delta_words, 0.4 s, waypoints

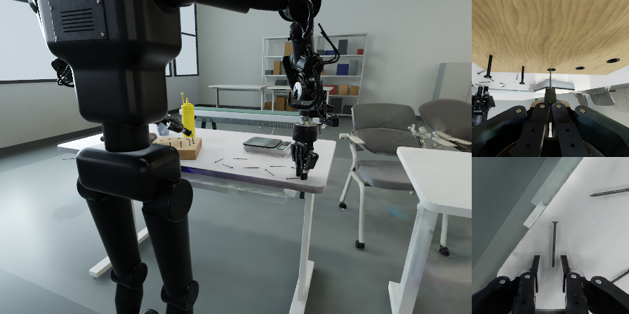R 212 323 808, 0 100 0, -26 0 97, 26. L -199 252 1092, 83 55 9, -10 0 99, 1. Camera 339, 0 31 95, 100 0 0

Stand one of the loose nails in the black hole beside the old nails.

R down 1 tipaway 0 open 1 L right 1 near 2 tipright 1 open 19
